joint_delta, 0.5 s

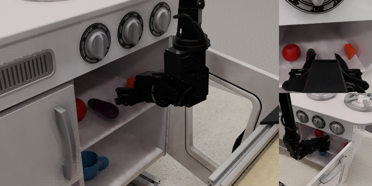R joints 20 54 43 33 -73 -1, 340 38 202, 91 -21 -35, -21 -98 3, 35. Camera -29 448 510, 56 -66 -49, -76 -65 0

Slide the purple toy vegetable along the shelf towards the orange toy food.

R533487534461500520501
